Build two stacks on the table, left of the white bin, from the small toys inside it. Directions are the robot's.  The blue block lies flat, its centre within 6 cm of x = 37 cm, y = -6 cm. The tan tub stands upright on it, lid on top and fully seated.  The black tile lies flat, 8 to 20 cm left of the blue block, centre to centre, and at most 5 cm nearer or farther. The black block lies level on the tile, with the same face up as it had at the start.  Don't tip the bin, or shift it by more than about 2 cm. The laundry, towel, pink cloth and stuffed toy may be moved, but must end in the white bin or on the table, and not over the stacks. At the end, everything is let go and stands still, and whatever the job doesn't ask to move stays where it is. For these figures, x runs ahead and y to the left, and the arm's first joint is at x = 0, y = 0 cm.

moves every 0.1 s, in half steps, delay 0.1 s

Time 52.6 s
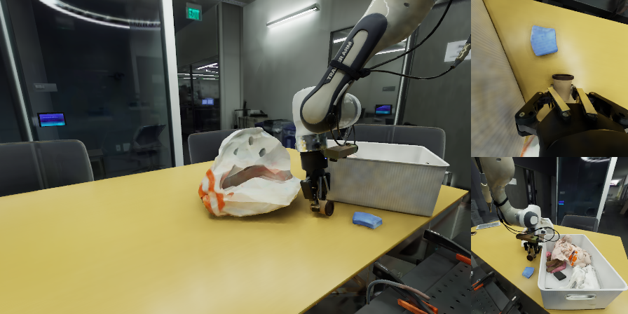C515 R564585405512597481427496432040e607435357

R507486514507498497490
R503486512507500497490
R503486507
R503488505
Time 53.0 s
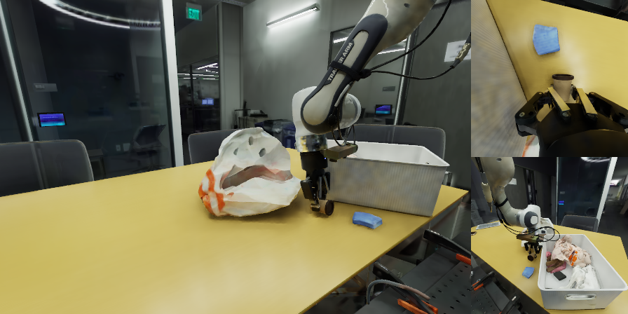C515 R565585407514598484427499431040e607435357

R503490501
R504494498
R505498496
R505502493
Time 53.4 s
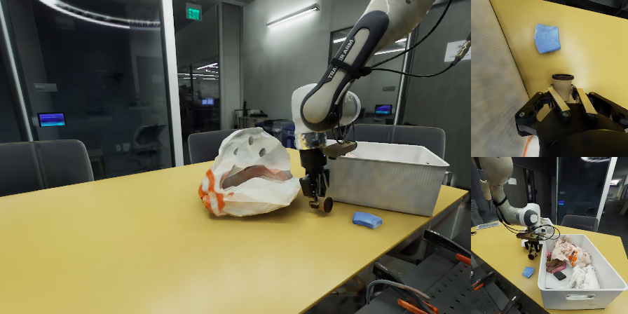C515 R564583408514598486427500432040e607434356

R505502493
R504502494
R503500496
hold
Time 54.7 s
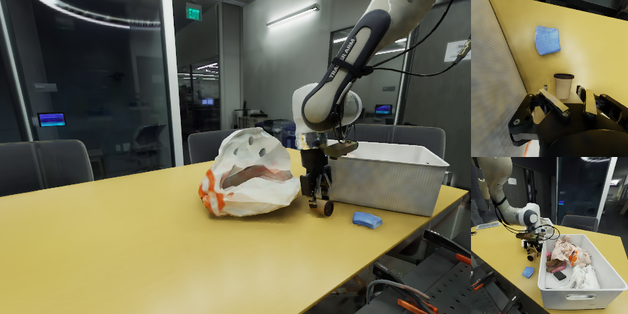C515 R564583408513598487427500432070e607433355

R501486497539500539500
R504490494540498541500
R505494493540498541500
R505496497540498541500
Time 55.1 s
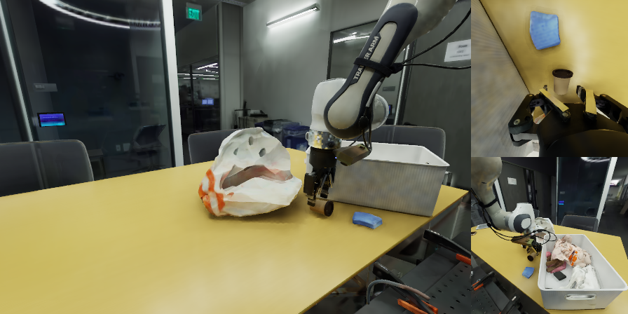C515 R563582408492599508426499432070e610429349

R504498500541498540500
R504502503541498538500
R499508503537496535500
R496518502525496524500
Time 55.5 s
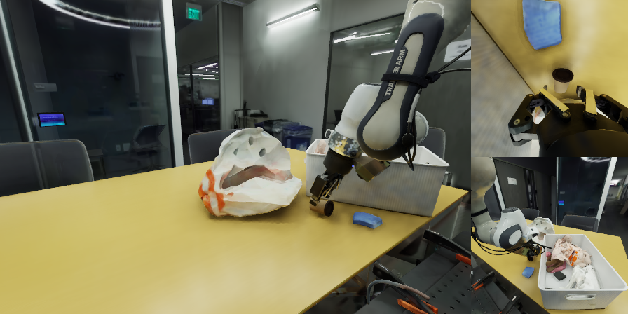C515 R563580408475593526426498433070e611430350

R499528507515496513500
R499530512509496505500
R497528517508498503500
R497522517505498502500
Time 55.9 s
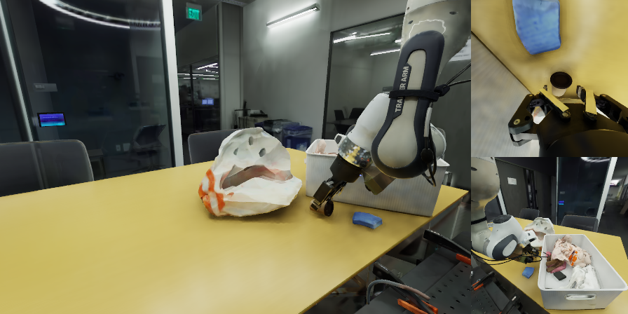C515 R563583406468589531427497432070e608433355

R498516519
R498512523
R498510523507498501500
R498510523507498501500
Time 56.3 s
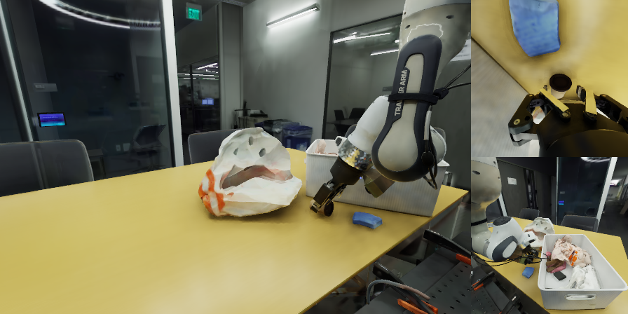C515 R563584405467589531427497432070e607434357

R499510521507500501500
R500512518
R499510512
R499506507
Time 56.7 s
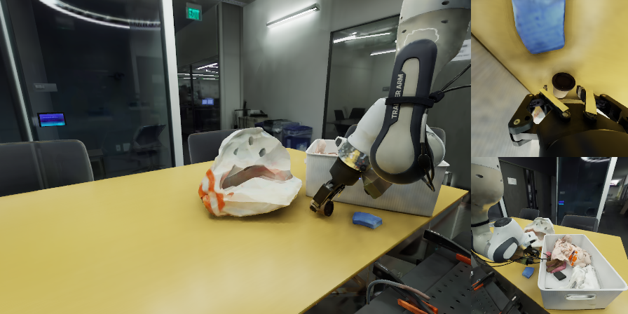C515 R563585407467588533427498431070e607435358

hold
hold
R500496500
R501494497
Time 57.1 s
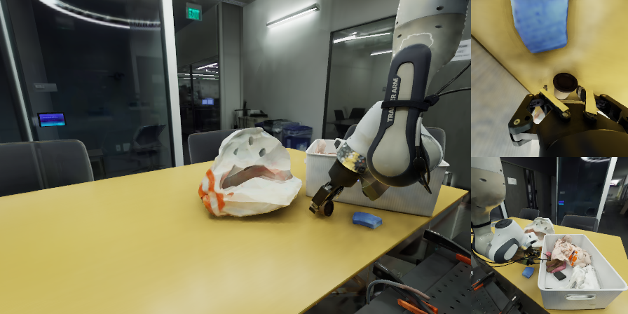C515 R563586408467588534427499431070e606437360

R501496497
R501496497
R502496499
R502496499
R502496499
R502496499
R501496497
R501496497
R501496497
R503498496
R502500495
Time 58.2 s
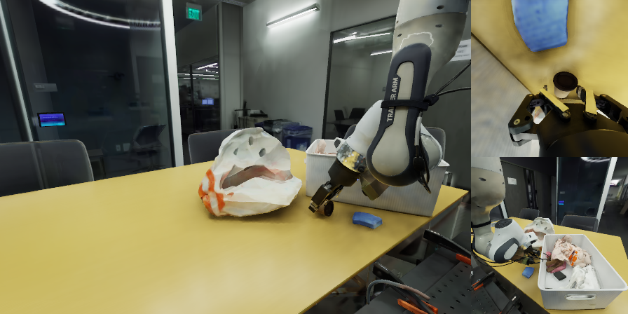C515 R563585409467588534427499431070e606437359

R502500495
R503500496
hold
hold
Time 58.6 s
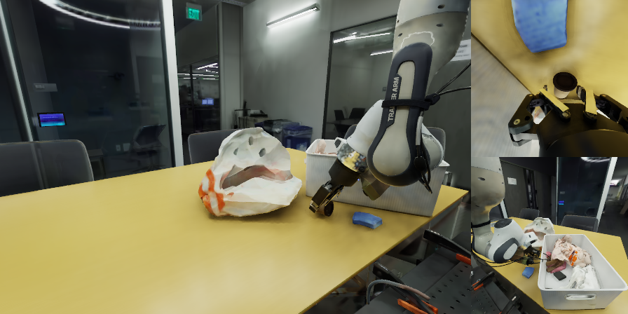C515 R563585408467588534427499431070e606436359

hold
hold
R500500500497500499460
R500500500497500499460
R500500500497500499460
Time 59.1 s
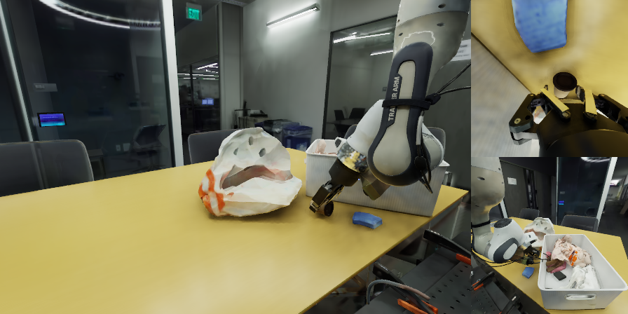C515 R563585408467588534427499431062e606436359

R500500500498500501460
R500500500498500501460
R500502500498500501460
R505470496491494486460
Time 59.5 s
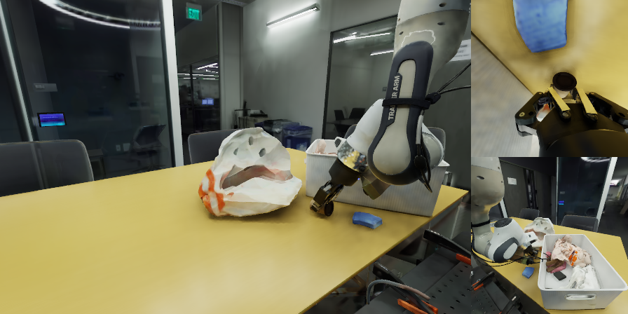C515 R563585408467588534427499431040e606435357

R512438492484488472460
R519428489479484461490
R522420490480484459490
R525428488480484459490
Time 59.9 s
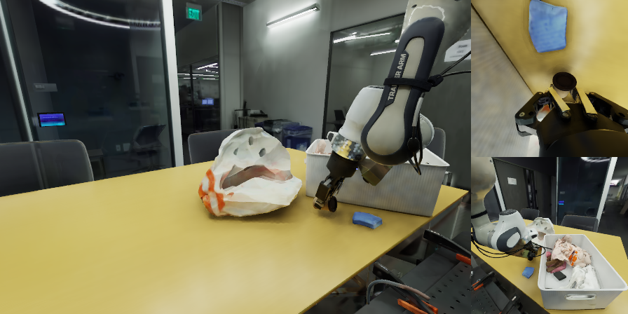C515 R566580406479595523431502428040e610429348

R529444486480482459490
R529456486477480458490
R528464489477478458490
R525472492477478458490
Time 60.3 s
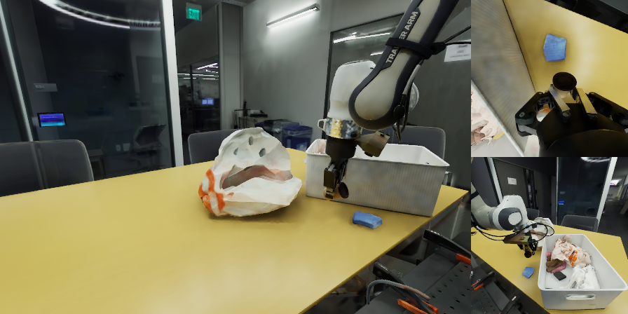C515 R572571403501600510437508422040e615423334

R519476493477476458490
R516482492476476458490
R514486491476476458490
R512496492475476457490
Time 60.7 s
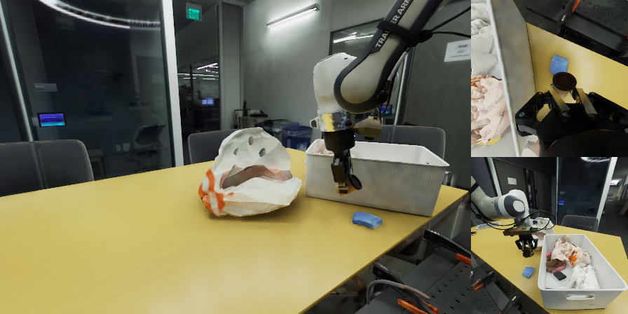C515 R579566399524597499447512416040e615422332

R510504493473476458490
R510514493471476458490
R509520496471478458490
R511526495470478457490
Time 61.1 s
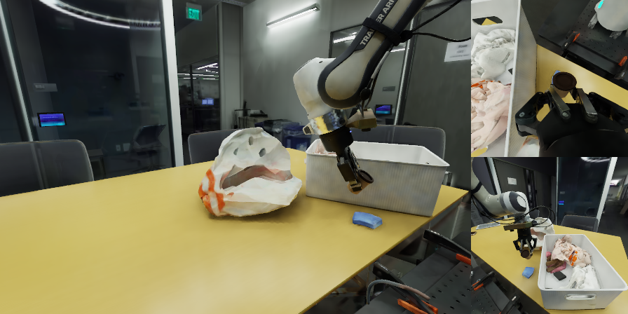C515 R586563396546588490457512410040e611424336

R511530495470478457490
R510536493470476457490
R510540493470476457490
R508548494471478458490
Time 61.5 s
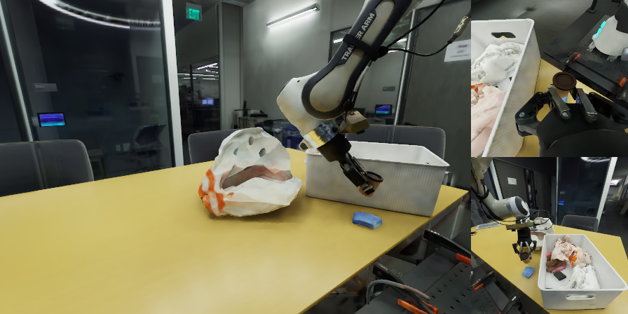C515 R592563393567573484468509406040e605429345

R505552496472480460490
R494564501479486475490
R487568506487490486490e455564568
R485566510491494495490e469554555
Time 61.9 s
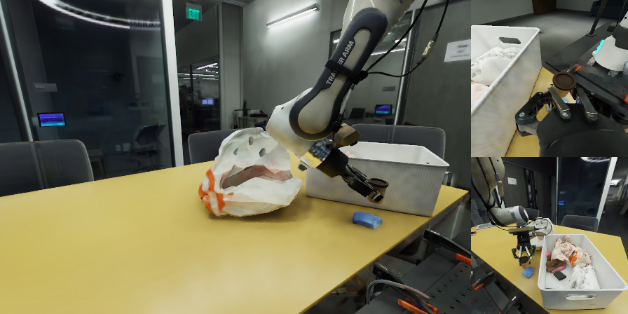C515 R596568390580557482476503403040e598436353

R483550510495496498490
R481544507
R479542508
R480544505
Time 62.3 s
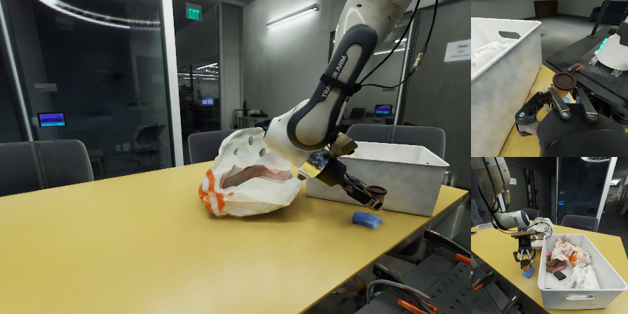C515 R596572391581555482477502403040e595440358

R480546505
R480550505
R480552505
R480548505
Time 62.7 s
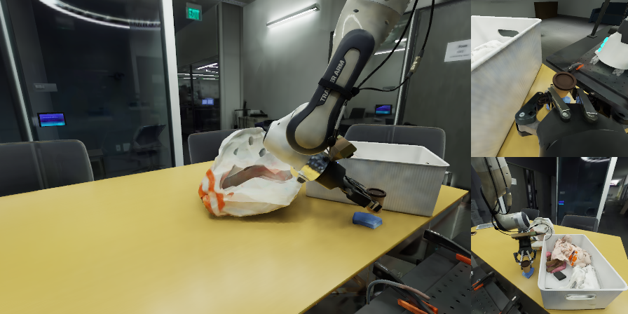C515 R596574391582554482477502403040e594441359

R480544505
R478540506
R478536506
R482532504
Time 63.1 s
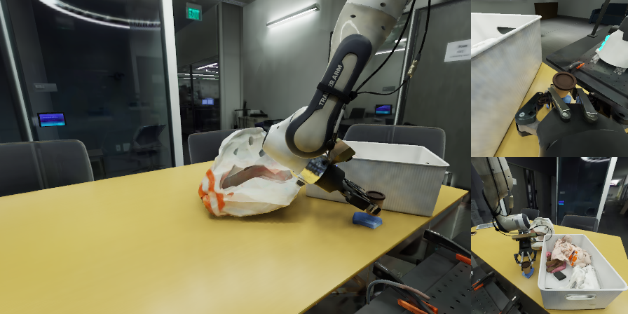C515 R596576391582554482478501403040e593443360

R487524502
R494514501
R496504500
hold
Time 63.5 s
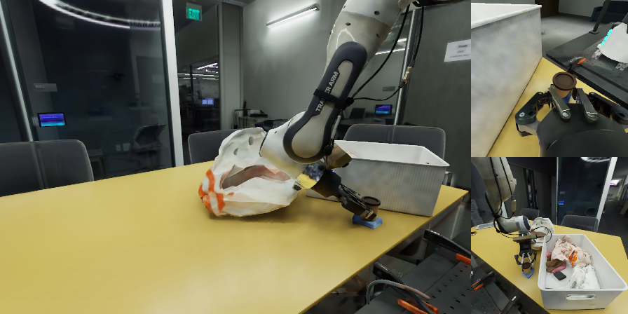C515 R594580392581555482478501402040e592445362

R500496500
R502496499
R502496499
R502496499
R502496499
R502496499
R502496499
R502496499
R502496499
R502496499
R501496497
R503498496
R503498496
R503498496
R503498496
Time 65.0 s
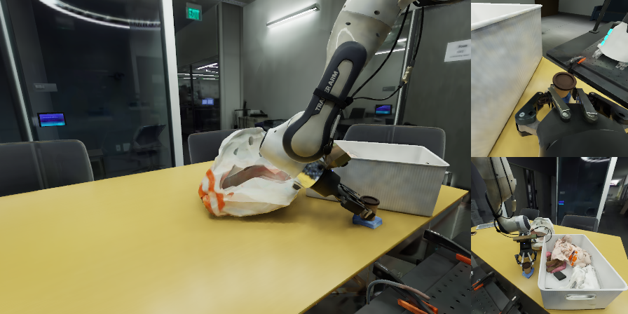C515 R593580392581556482478501402040e592445362

hold
hold
hold
hold
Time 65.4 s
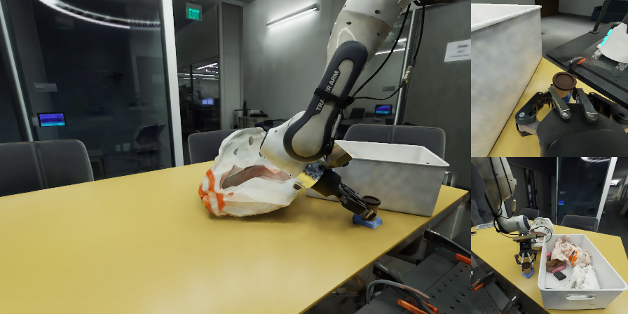C515 R594580392581556482478501402040e592445362

hold
R500502500500500500535
R500500500500500500535
R500500500500500500535
R500500500500500500527
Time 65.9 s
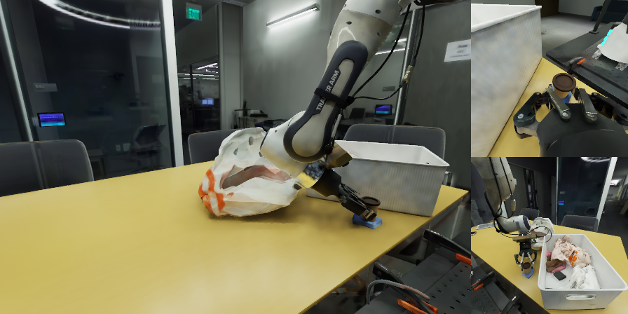C515 R594580392581556482478501402053e592444362

R466470508500500500518
R431438513500500500509
R437402517498496510500
R455378513496492520500
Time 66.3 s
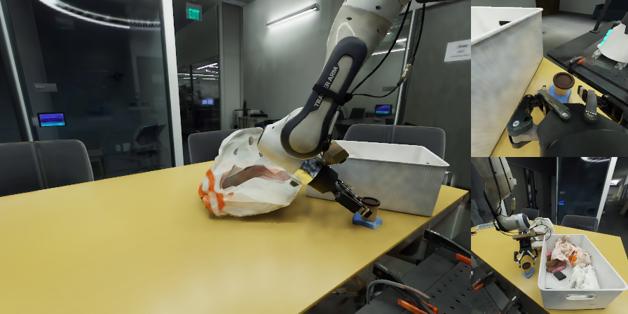C515 R588575394580558485480502402075e594441359

R506366504495490531500
R550360494495488540500
R581366488497486548500
R591374487498484552500
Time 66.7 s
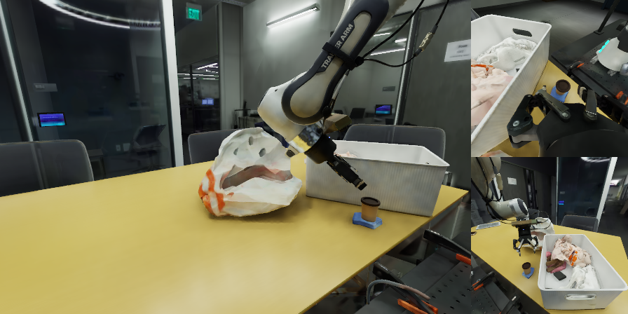C515 R588559397573568488486498401075e602431347

R591388496499482554500
R583402507500480555500
R571426523499480554489
R560444538499480554489
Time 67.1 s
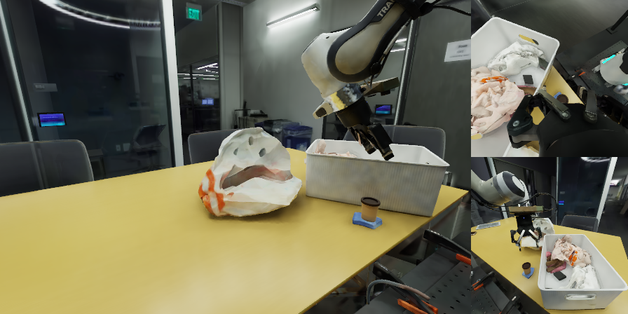C515 R602541399555583494495496400073e619420321

R542464536498484543492
R532478549497486539500
R528488562497486539500
R523494567498486537500
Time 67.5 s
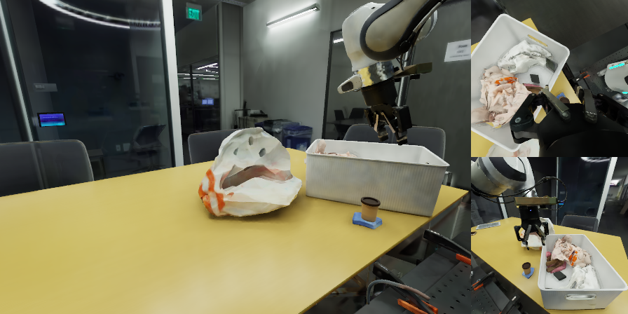C515 R611534407535594499505496400064e627420308

R525500579497488539500
R525504588497486539500
R520506592498486537500
R520524597497486535500
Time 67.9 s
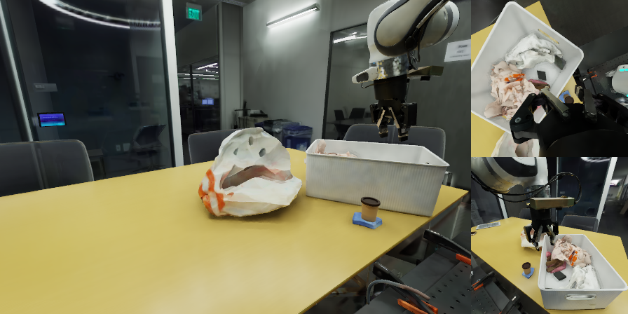C515 R616534415519598500512498401064e630420309

R521544599495486536500
R515546586496488529500
R513566574495492518500
R508580563498496510500
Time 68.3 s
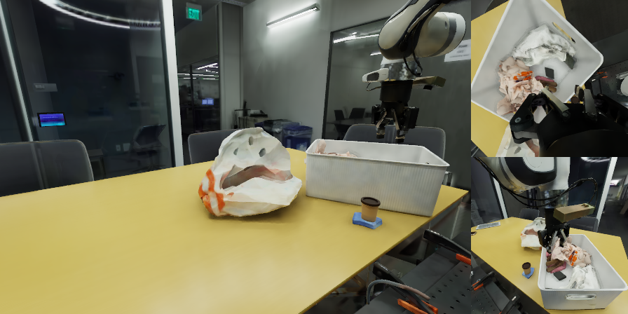C515 R620539424503600501518500402064e630420317

R505594556498498505500
R502576546
R502580537
R502584532
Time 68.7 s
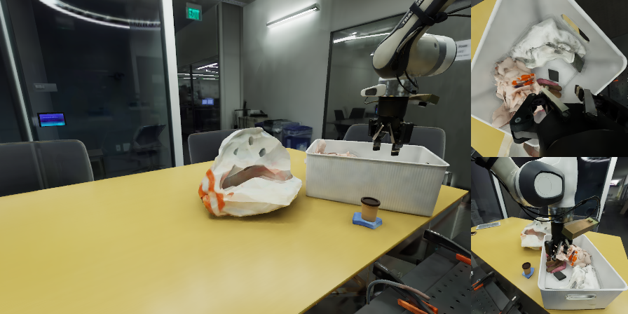C515 R621550428501600500519500402064e627421328

R500590529
R502580523
R503576521
R502568519
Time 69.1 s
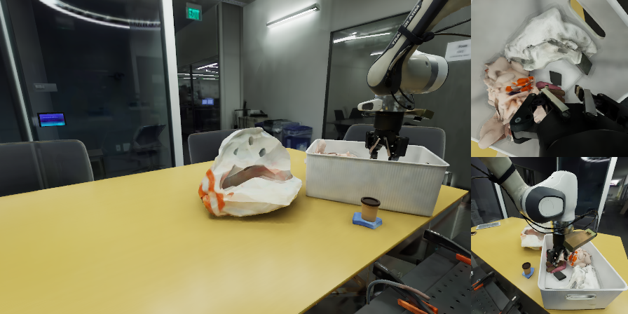C515 R621561430501600500519500402064e625423337

R502560517
R502554517
R501546515
R501540515
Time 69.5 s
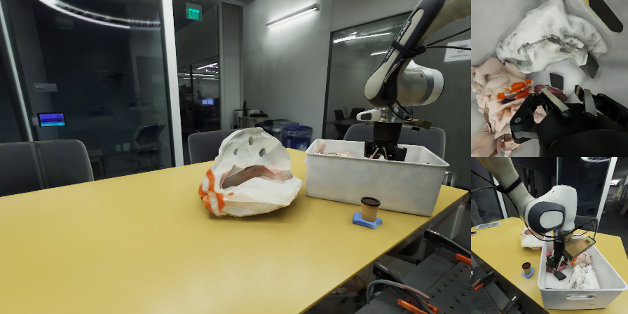C515 R621568430501600500519500402064e623425343

R498536514
R498534514
R498534514
R498534514
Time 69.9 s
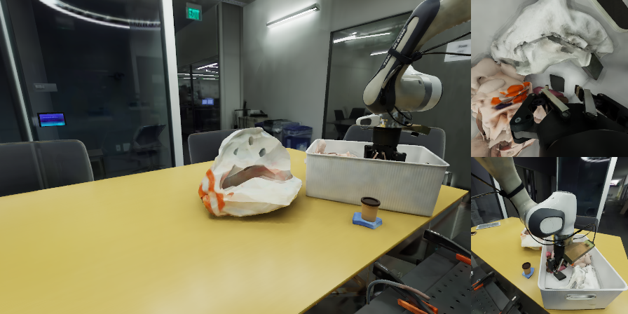C515 R621571430501600500519500402064e622426346

R498528514
R498522514
R498516514
R499514516
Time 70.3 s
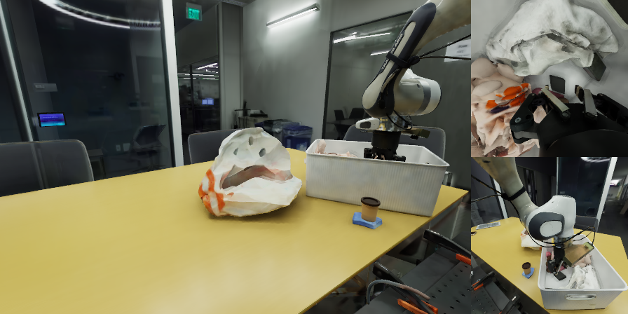C515 R621574430501600500519500402064e622427347

R498512514
R500508513
R499506512
R499502507
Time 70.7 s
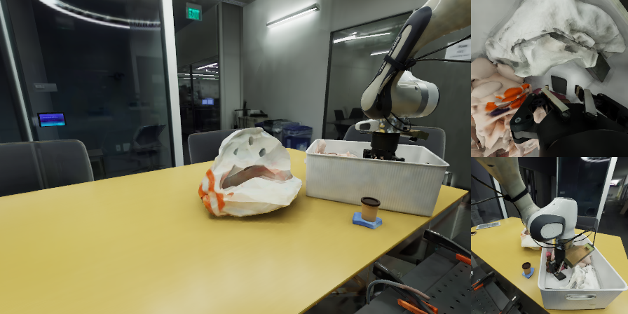C515 R621575432500600500519500402064e621428349

hold
hold
hold
R501498497
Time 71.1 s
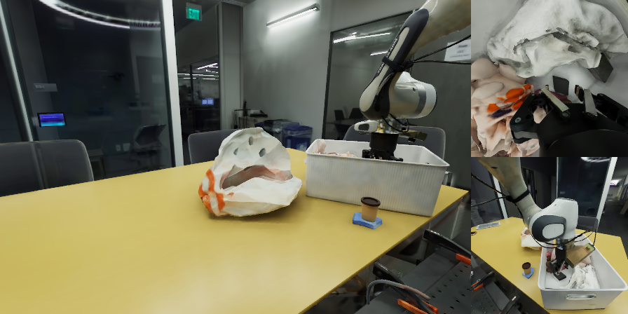C515 R621576432500600500519500402064e621428350

R501498497
R501498497
R501498497
R498498496
R498498496
R498498496
R498498496
R498498496
R498498496
R498498496
R501498497
R501498497
R501498497
R501498497
R501504497
R501510497498502501500
R499512498
R499518498
R499524498
R502526499
R503530501
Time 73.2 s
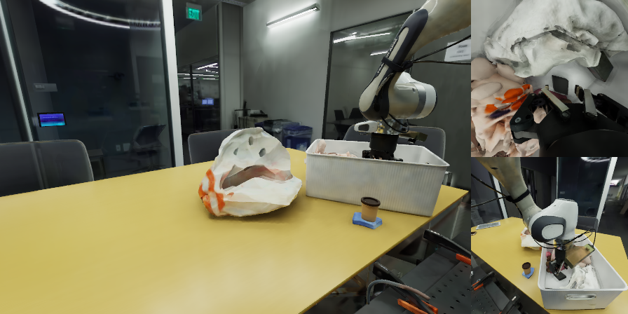C515 R620576432499600499518499402064e621428351

R504532503
R503530505
R503532507
R503534510
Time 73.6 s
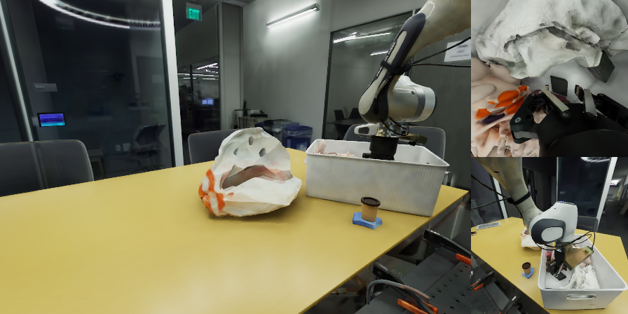C515 R620579431499600498518498402064e621429352

R503532510
R503532510
R503532510
R503530510
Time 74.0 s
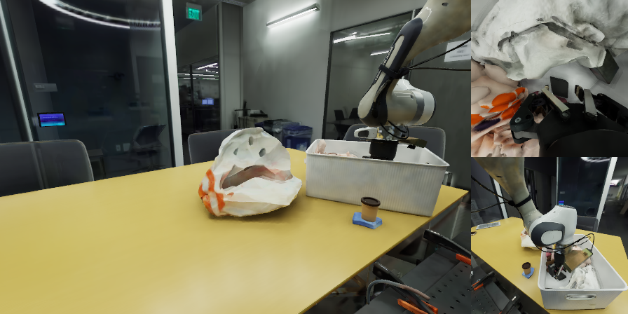C515 R620581430499600498518498402064e620430354

R503532507
R503532505
R504530505
R503526505
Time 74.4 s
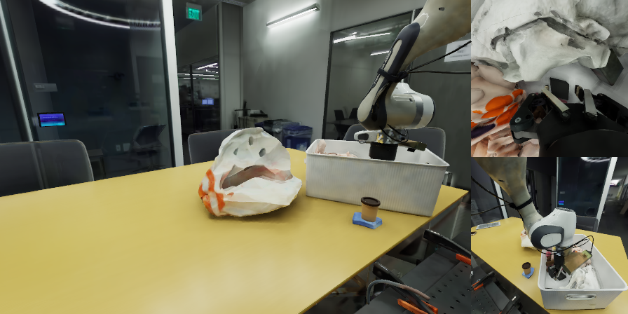C515 R620584430499600498518498402064e620431356

R503520507
R503516507
R503514507
R502514508
